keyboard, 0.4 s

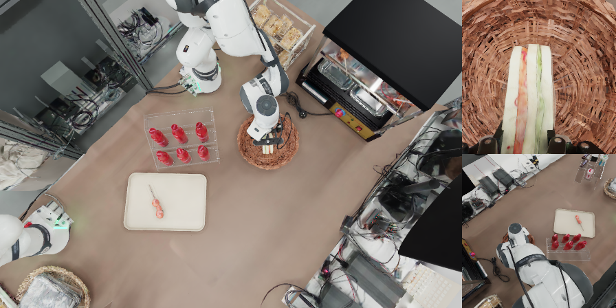R 171 1101 340, 17 99 2, -99 17 -2, 37. Camera 1214, 0 98 21, 100 0 0

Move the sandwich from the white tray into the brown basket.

> d1 f12 x37
